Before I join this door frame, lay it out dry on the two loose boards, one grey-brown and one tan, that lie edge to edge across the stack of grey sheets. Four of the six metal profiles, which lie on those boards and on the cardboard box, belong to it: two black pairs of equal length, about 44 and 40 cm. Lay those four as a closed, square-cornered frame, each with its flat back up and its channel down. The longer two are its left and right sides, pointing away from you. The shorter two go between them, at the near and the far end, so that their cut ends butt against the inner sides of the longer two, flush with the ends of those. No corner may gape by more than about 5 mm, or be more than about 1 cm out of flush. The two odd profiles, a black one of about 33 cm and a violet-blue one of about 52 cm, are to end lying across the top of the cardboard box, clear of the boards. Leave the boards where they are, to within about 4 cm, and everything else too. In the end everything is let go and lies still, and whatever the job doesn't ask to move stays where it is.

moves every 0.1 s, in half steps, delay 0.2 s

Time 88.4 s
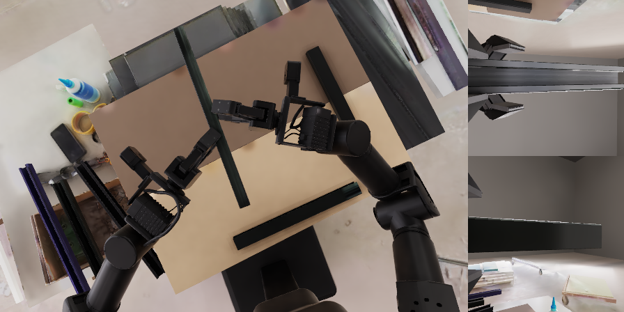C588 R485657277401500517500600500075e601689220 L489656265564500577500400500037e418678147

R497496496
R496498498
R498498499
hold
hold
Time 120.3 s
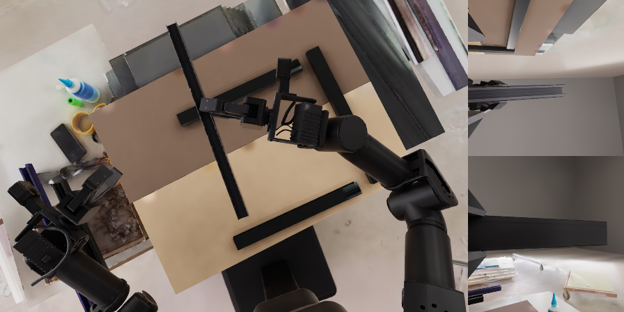C588 R476662275402511514511599500037e601679229 L434659247563515576516401506073e433692152

R406576404509482453490e436478531
R412584394513480446490e428470532
R426590388521480441490e423462534
R447594396527482437490e422454531
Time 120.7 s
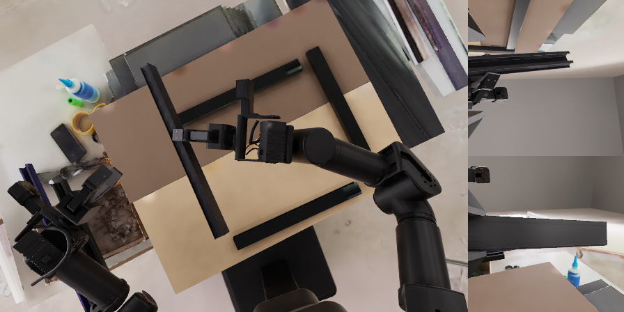C588 R461677259409540505541591507037e591675233 L434659247563515576516402506073e433692152

R472594408532484436490e422448526
R494588426537486436490e424444523
R515580447542490439490e429442519
R529568470545494442490e436442513
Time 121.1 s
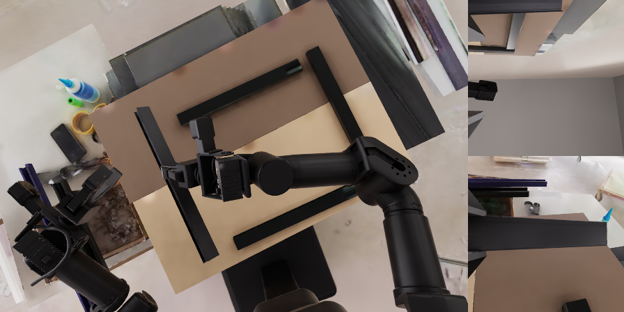C588 R455697242436576510575559529037e576666238 L434659247563515576516402506073e433692152

R539552487544496448490e443446508
R542536502542500456490e452450506
R540522510535502464490e462458502
R532512513528500474490e472468501
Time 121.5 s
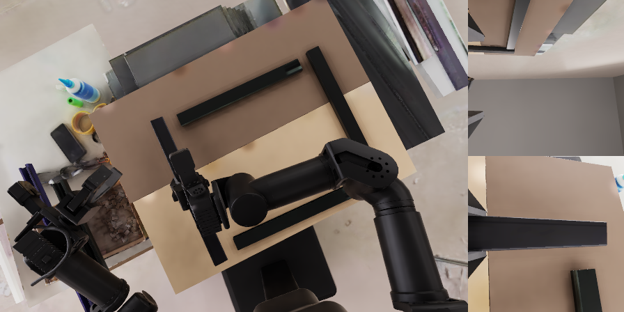C588 R463709239468588534590517541037e565657241 L434659247563515576516402506073e433692152

R518504509517500486490e484480500
R509502505507500495490e493492501
hold
hold
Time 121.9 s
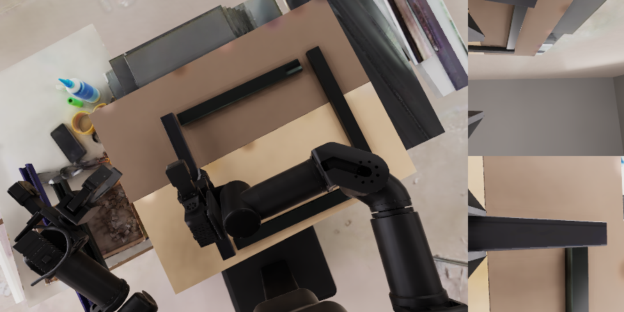C588 R468710240478587545591501542037e561652241 L434659247563515576516402506073e433692152

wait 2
R498510499
R496516498
R496522495e488486501
R497518496e488478501
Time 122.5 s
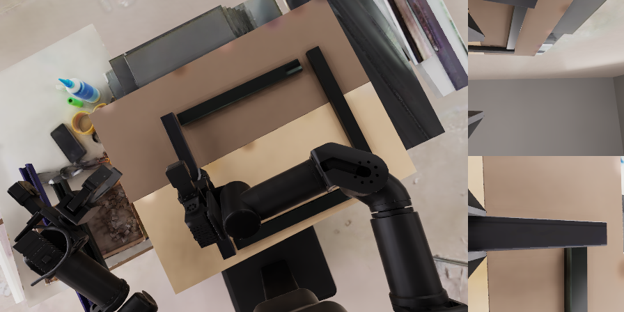C588 R467712240478586546591500542037e561651241 L434659247563515576516402506073e433692152

R499512502
R500512500
R498514499
R498514499e491486500
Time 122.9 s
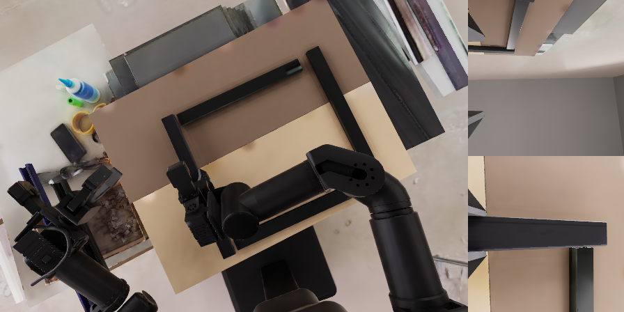C588 R467715240478586546591500542037e559649241 L434659247563515576516402506073e433692152

R499512497e491482500
R501508503
R498508499
R498510499
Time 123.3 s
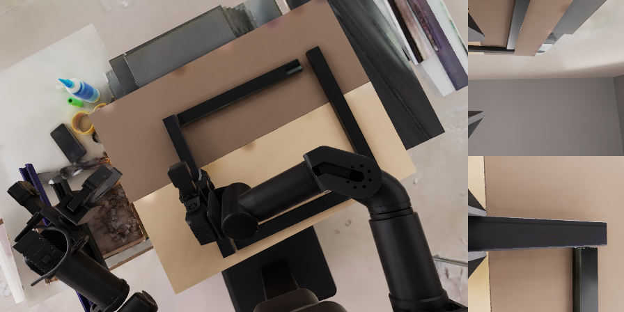C588 R467717240479586546591500542037e558648241 L434659247563515576516402506073e433692152

R499510497
R501510498e494492499
R498510499e492490498
R498508499
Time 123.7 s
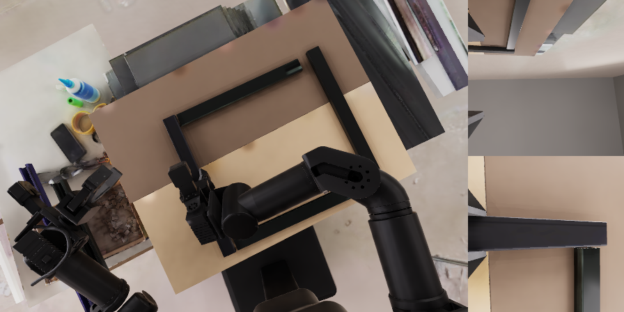C588 R467719240479587545591501542037e558648241 L434659247563515576516402506073e433692152

R498508499
R500510500
R500510500
R498510499
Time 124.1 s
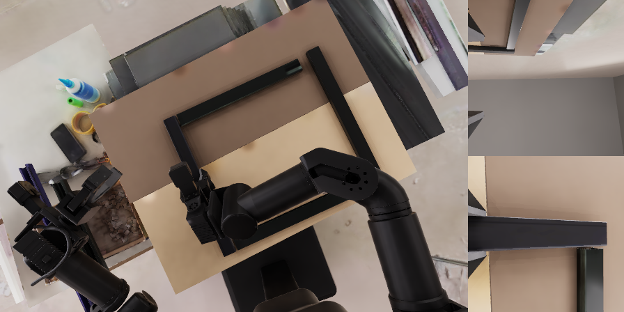C588 R467720240478586546591500542037e557647240 L434659247563515576516402506073e433692152

R498506499
hold
hold
hold
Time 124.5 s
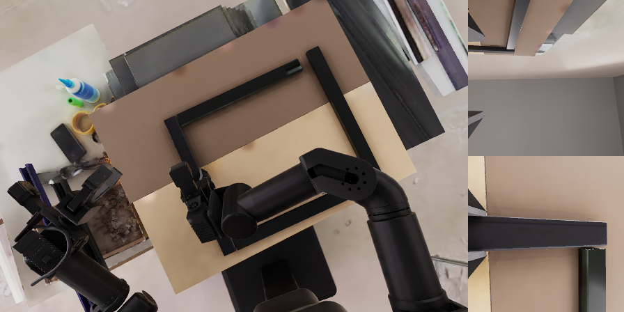C588 R467721240479586546591500542037e557648240 L434659247563515576516402506073e433692152

R499502497500500500526
R498500499500500500526
R500500500500500500523
R502500501500500500507
hold
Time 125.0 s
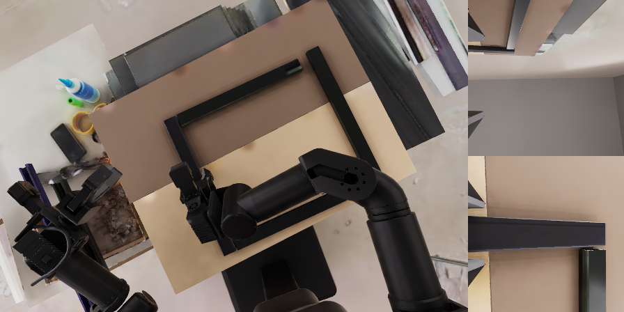C588 R467721240478586546591500542060e557648240 L434659247563515576516402506073e433692152

hold
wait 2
R500488500
R500476500
R499468502
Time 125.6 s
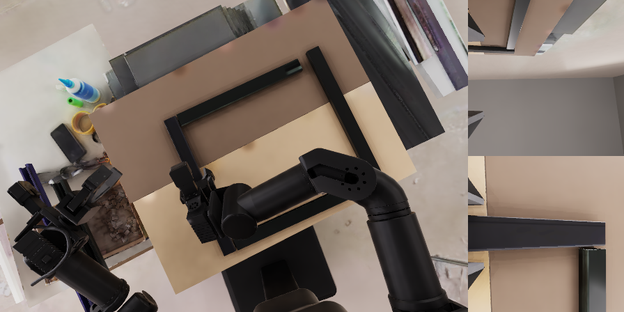C588 R467721240478586546591500542061e557647240 L434659247563515576516402506073e433692152

R499468502
R499478502
R499478502
R502474501e496468503
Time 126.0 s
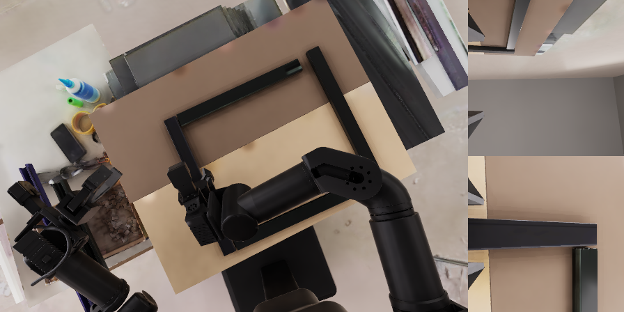C588 R467715240478586546591501542061e558644241 L434659247563515576516402506073e433692152

R500468500e496462503
R498466504
R499478502
R499490502
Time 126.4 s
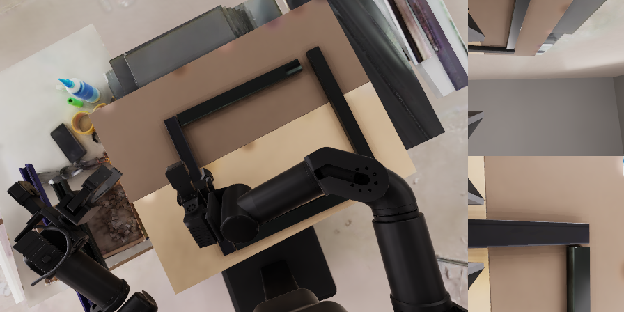C588 R467710240478586546591501542061e558640242 L434659247563515576516402506073e433692152

hold
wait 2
R499498497e500500500
R494494494496498503500e506508501
R486492488491494509500e516520504
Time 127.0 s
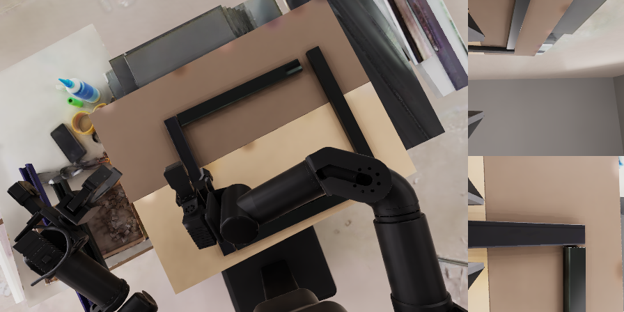C588 R467709240478586545590501543061e559640242 L434659247563515576516402506073e433692152

R482488488486494513500e527534505
R482484488482492517500e536544506
R483476493480492521500e546552504
R490472506481494524500e554560502
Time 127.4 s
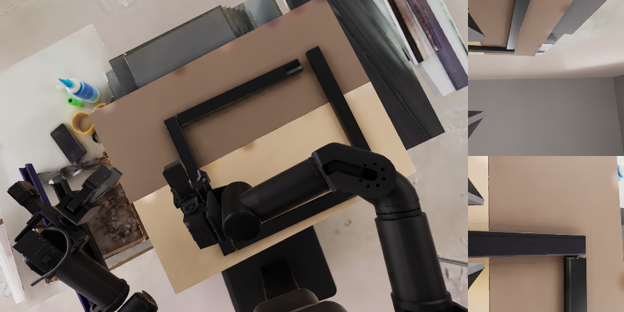C588 R463706237469588537588511547061e563645242 L434659247563515576516402506073e433692152

R497470519481496526500e561566496
R511470538483498527500e570570492
R529474556486502526500e578572485
R549480574489504524500e587570478
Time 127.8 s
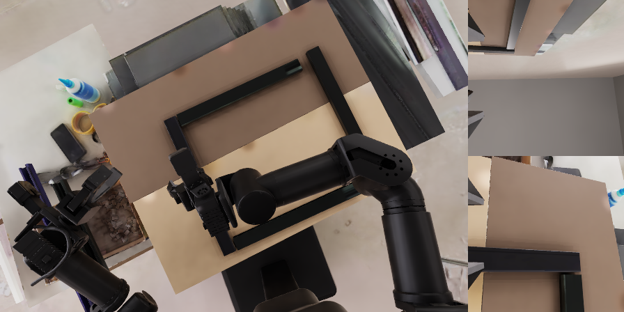C588 R463699241452584525581532549061e574657242 L434659247563515576516402506073e433692152

R572492586493506521500e593566470
R597504598498510517500e600562463
R621516601502512510500e602554455
R640528598504512505500e602544450
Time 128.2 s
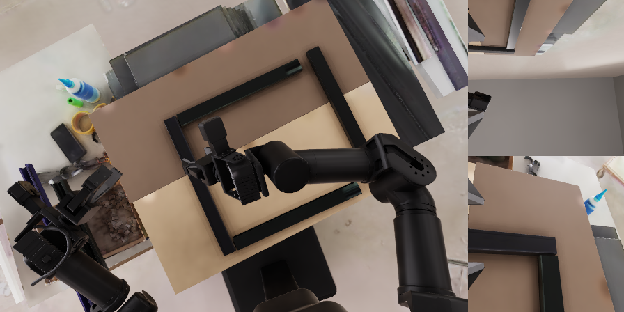C588 R479697260440576525577545545061e594670236 L434659247563515576516402506073e433692152

R657536593507512499500e604534445
R673542584509512491500e601522443
R682544571512512486500e597510441
R686544555510510481500e593500441
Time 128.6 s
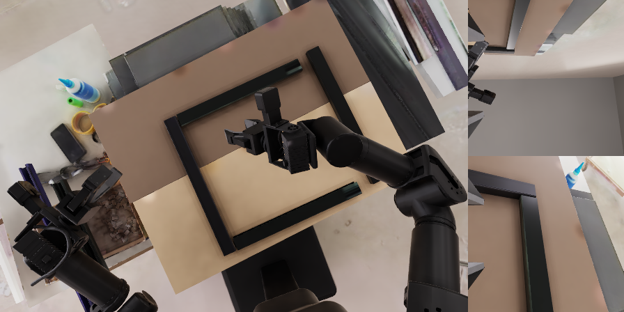C588 R506702277443575533580542543061e611675227 L434659247563515576516402506073e433692152

R685540540509506475500e584490445
R677530529510504473500e575480449
R667524519508504472500e568476455
R651518511506502472500e558472460
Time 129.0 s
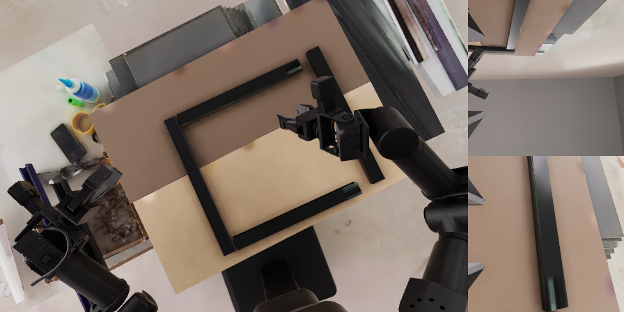C588 R543709286457580541587525543061e628674217 L434659247563515576516402506073e433692152

R633510506504502475500e547472466
R613502501503500477500e539474473
R590502498501500480500e529476479
R563500497500500487500e522482485
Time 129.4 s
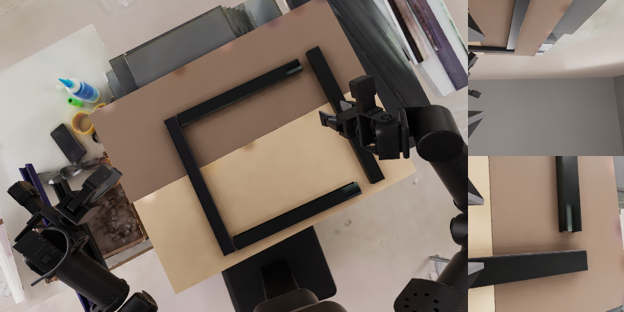C588 R570711288473585545590506543061e638669210 L434659247563515576516402506073e433692152

R536500497500500491500e512490491
R514500499e505496496
hold
hold
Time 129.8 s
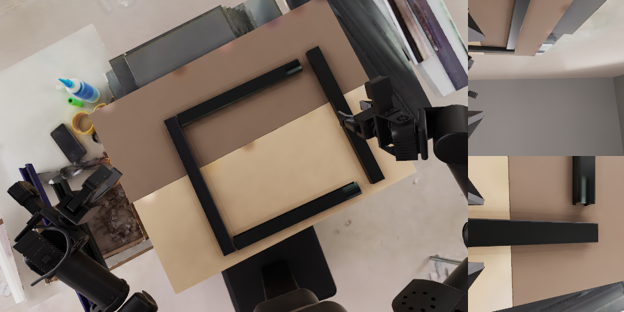C588 R579711287479587545590500543061e641667208 L434659247563515576516402506073e433692152

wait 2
R501510498500500500505
R498518499500500500505
R496520498
R496518498e509490496
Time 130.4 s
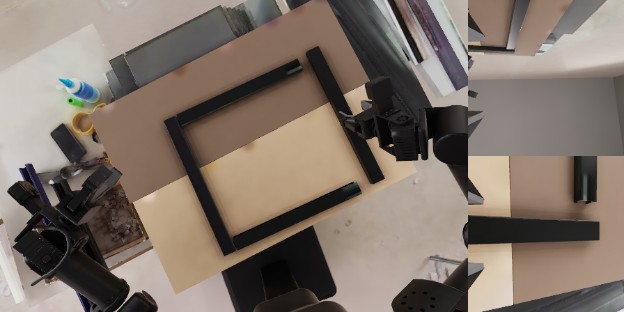C588 R579712287479587545590499543065e642666208 L434659247563515576516402506073e433692152

R497518496e512486495
R502518496
R499514497
R498512499
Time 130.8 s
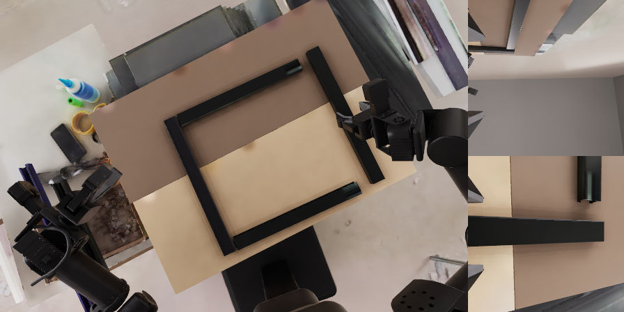C588 R579716287479587545590499543066e642666207 L434659247563515576516402506073e433692152

R496512498
R497514496
R496512498
R496510498
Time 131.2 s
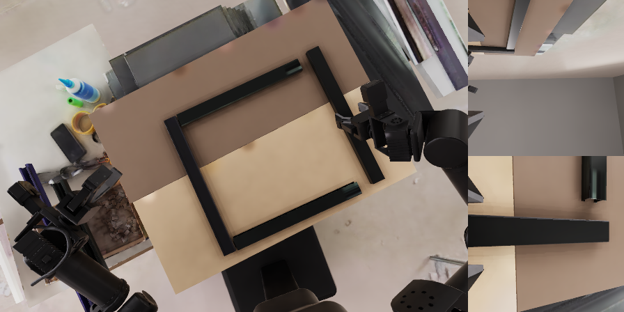C588 R579718287479587545590499543066e642667207 L434659247563515576516402506073e433692152

R496510498e504496497
R498510499e504496497
R501510498
R498510499
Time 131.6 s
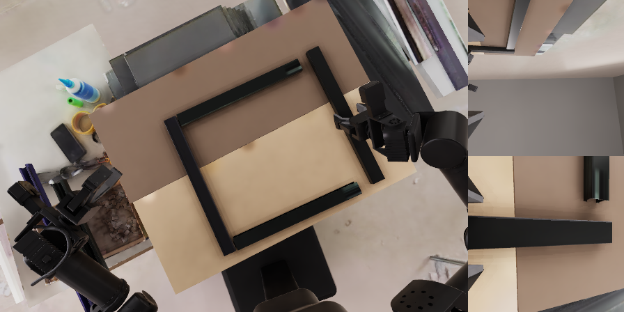C588 R578719287479587545590500543066e642667206 L434659247563515576516402506073e433692152

R498510499
R496512498
R498512499
R499510497
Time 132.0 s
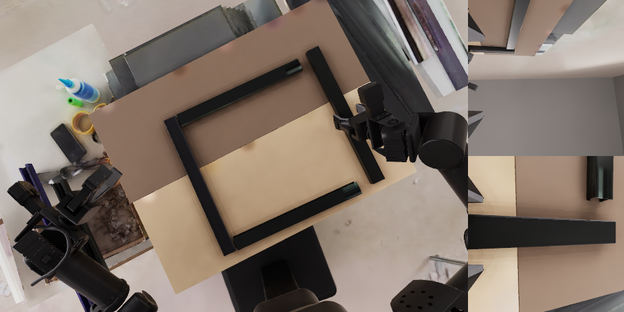C588 R579721287479587545590499543066e642667206 L434659247563515576516402506073e433692152

R498506499
R498504499
hold
hold
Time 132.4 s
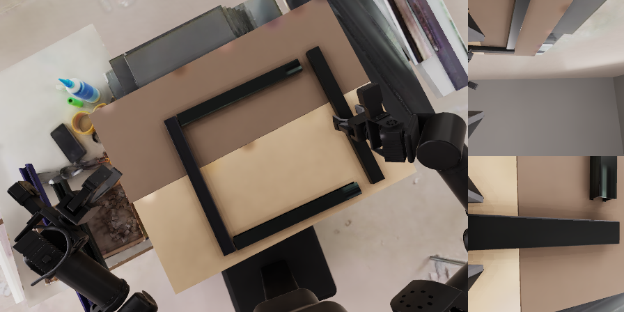C588 R578722287479587545590499543066e642668206 L434659247563515576516402506073e433692152

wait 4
R500500500500500500460
R500500500500500500460
R500500500500500500460
R500500500500500500464
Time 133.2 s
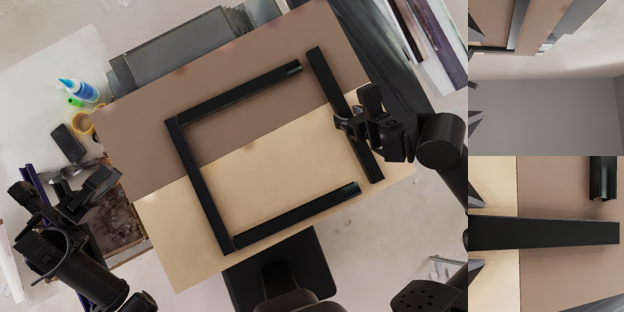C588 R578722287479587545590500543036e642668206 L434659247563515576516402506073e433692152

R500500500500500500464
R500500500500500500464
R500488500
R500476500
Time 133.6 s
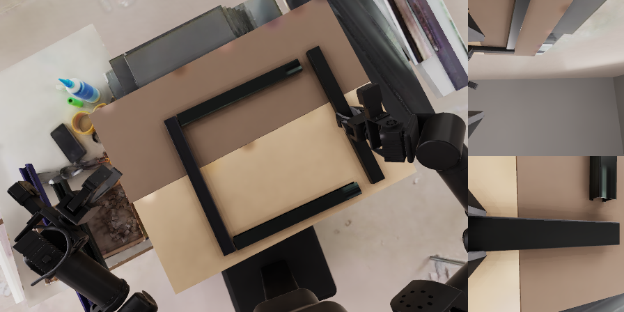C588 R578722287479587545590500543037e642667206 L434659247563515576516402506073e433692152

R501466503
R502472505
R497480501
R491486495
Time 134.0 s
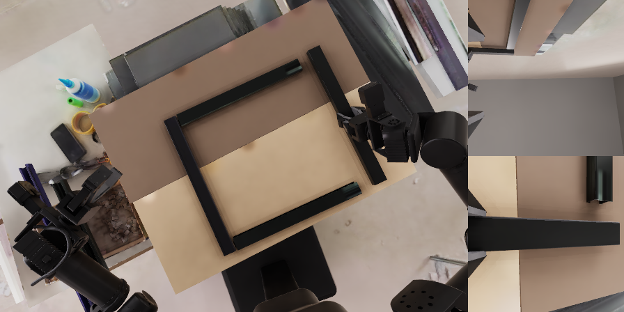C588 R578718286479587544590500543037e643666206 L434659247563515576516402506073e433692152

R489488494
R489490494
R491490495
R491490495
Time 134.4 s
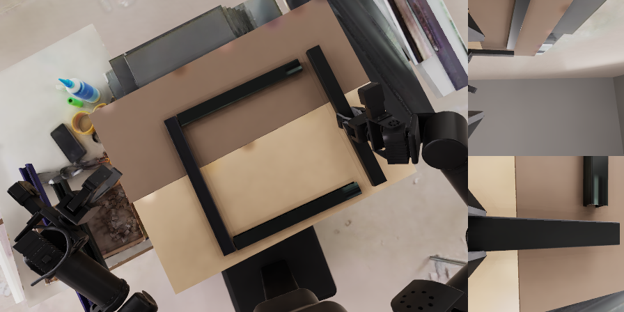C588 R577717285479587545590500543037e643666207 L434659247563515576516402506073e433692152

R491490495
R493492496
R493492496
R493492496
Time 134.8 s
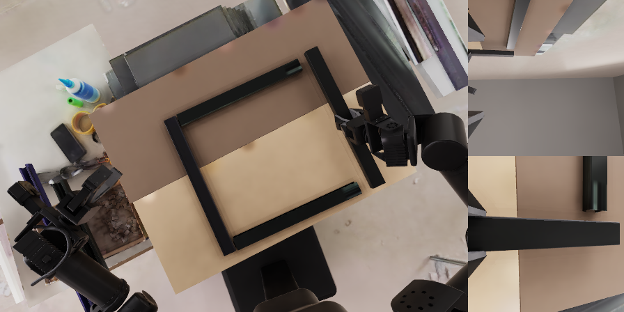C588 R575716284479587545590500543037e643666207 L434659247563515576516402506073e433692152

R493492496502502501490
R495492497
R496494495
R493494496
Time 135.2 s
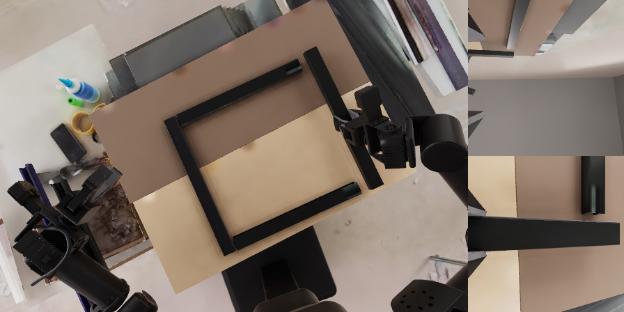C588 R574715283479587545591500542037e643666207 L434659247563515576516402506073e433692152

R493492496
R493492496
R493492496
R496494500
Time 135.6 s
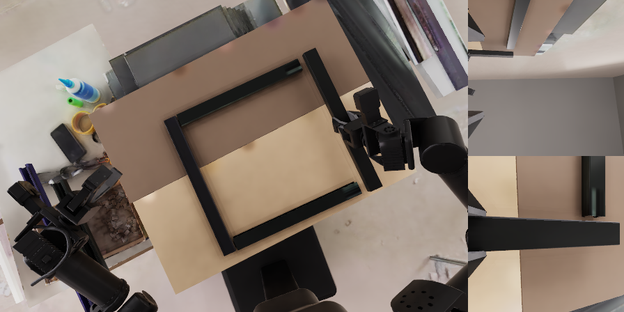C588 R573714282479587545591500542037e643666207 L434659247563515576516402506073e433692152

R497496501
R499496502
hold
hold
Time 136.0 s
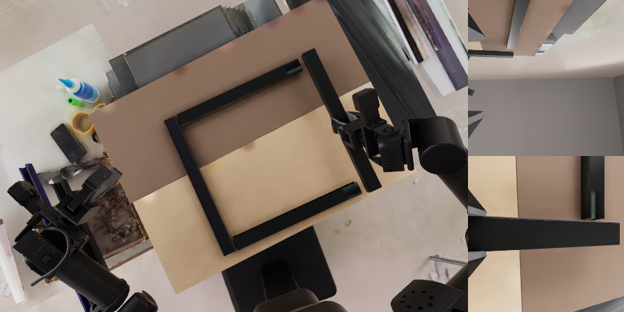C588 R572713281479587545591500542037e642666206 L434659247563515576516402506073e433692152

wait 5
R498502499
R496506495
R497514496
R499518497
R499516497
R499516497
R499516497
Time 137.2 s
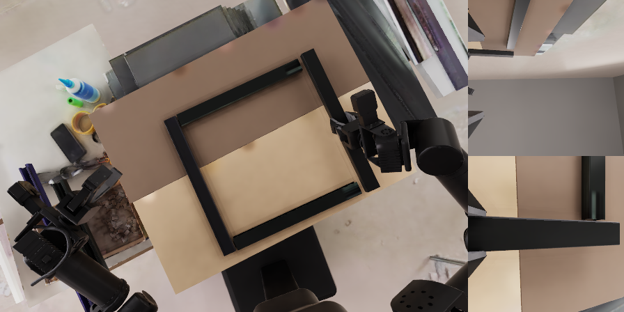C588 R572715281479586546591500542037e642667206 L434659247563515576516402506073e433692152

R499514497
R499512497
R499512497
R499514497
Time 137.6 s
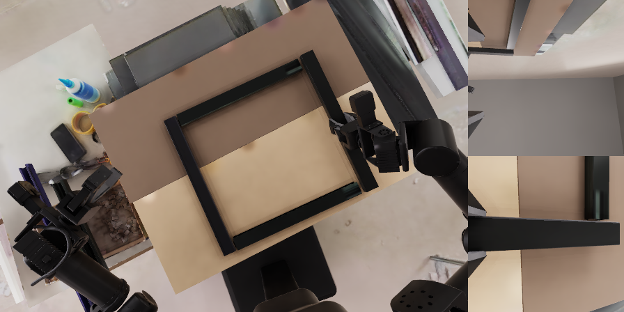C588 R572718281479586546591500542037e642668205 L434659247563515576516402506073e433692152

R501514498
R501512498
R501512498
R499512497
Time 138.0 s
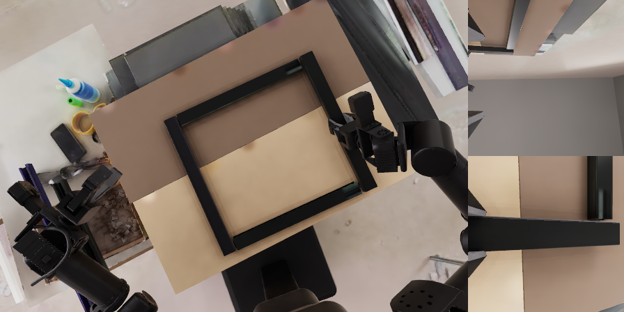C588 R572719281479586546591500542037e642669205 L434659247563515576516402506073e433692152

R499512497
R499512497
R499512497
R499508497
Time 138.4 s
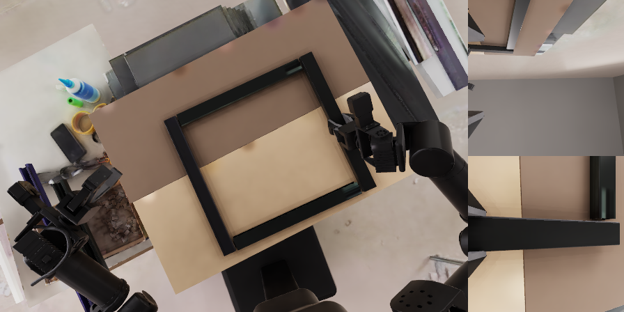C588 R572721281479586546591500542037e641670205 L434659247563515576516402506073e433692152

R501506498
hold
hold
hold
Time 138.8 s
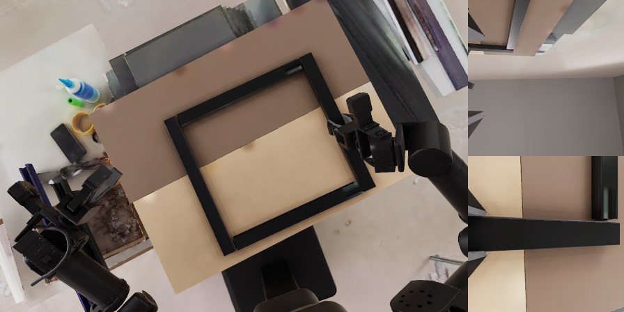C588 R572722281479586546591500542037e641670205 L434659247563515576516402506073e433692152

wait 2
R500500500500500500520
R498500499500500500520
R498500499500500500518
R500500500500500500505
hold
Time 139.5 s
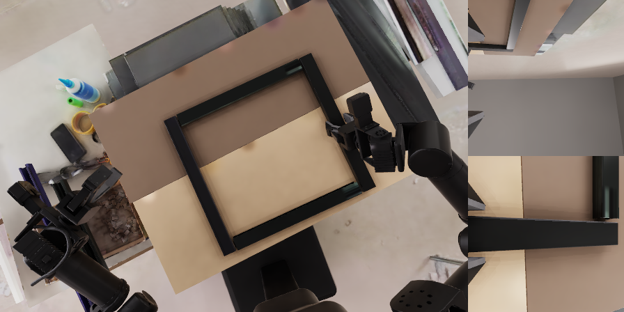C588 R572722281479586546591500542055e641670204 L434659247563515576516402506073e433692152

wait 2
R495500497
R490502497
R487502495
R487500495
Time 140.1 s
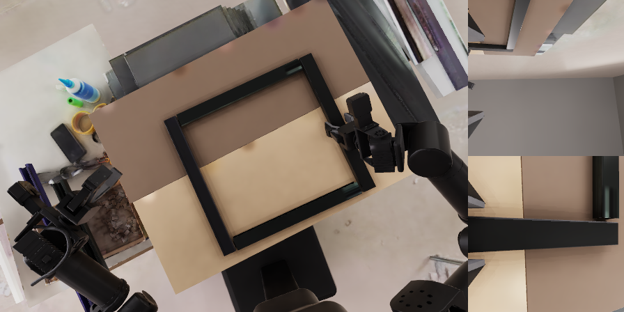C588 R571722281479586546591500542055e641671205 L434659247563515576516402506073e433692152

R487498495
R487498495
R488500493
R488500493
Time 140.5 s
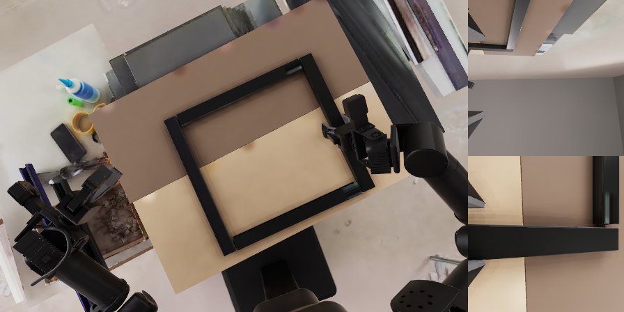C588 R569722280479586546591500542055e640672205 L434659247563515576516402506073e433692152

R486500492
R485500494
R483500493
R486500492
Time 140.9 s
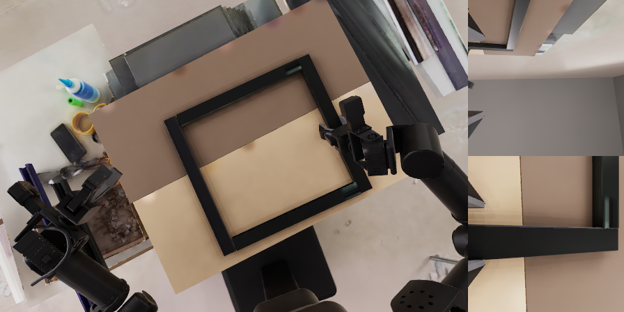C588 R567722279479586546591499542055e639673205 L434659247563515576516402506073e433692152

R495498497
R504494500
R505482503
R505474503
